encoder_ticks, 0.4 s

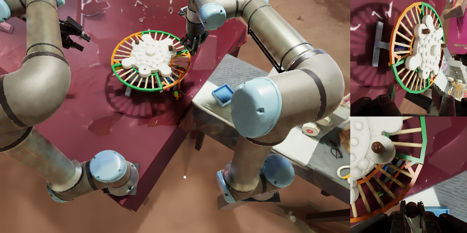R joints 107 -79 86 -98 -90 164, 511 -8 270, 1 1 -100, 54 -84 0, 20. L joints 112 -81 84 -72 -131 206, 460 439 351, 0 -71 -71, 7 -71 70, 60. Camera -198 44 975, 47 3 -88, 3 -100 -1
3261,1152,3026,933,1028,3916,20,3322,1125,2998,1224,560,4392,60

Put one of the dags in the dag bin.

3145,1124,3254,736,1024,3659,0,3322,1125,2998,1224,560,4392,61
